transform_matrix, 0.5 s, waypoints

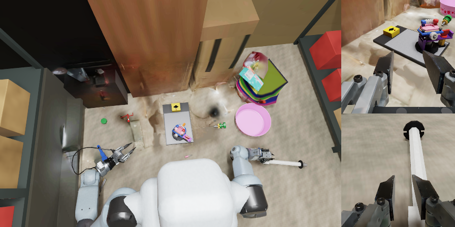R 171 -649 73, -12 -89 -44, -99 14 -2, 22. L 316 263 231, 59 -76 -29, -79 -61 0, 36. Camera 51 38 1493, 34 -2 -94, -11 -99 -1
right matrix: -0.081 -0.989 -0.121 0.171 -0.438 0.144 -0.887 -0.649 0.895 -0.019 -0.445 0.073; gripper: 0.022
left matrix: 0.178 -0.791 0.585 0.316 -0.231 -0.612 -0.756 0.263 0.956 0.000 -0.292 0.231; gripper: 0.036

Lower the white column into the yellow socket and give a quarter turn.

right matrix: -0.095 -0.979 -0.180 0.147 -0.445 0.203 -0.872 -0.660 0.891 -0.003 -0.455 0.065
left matrix: 0.178 -0.792 0.584 0.316 -0.233 -0.611 -0.757 0.263 0.956 -0.001 -0.293 0.231; gripper: 0.037
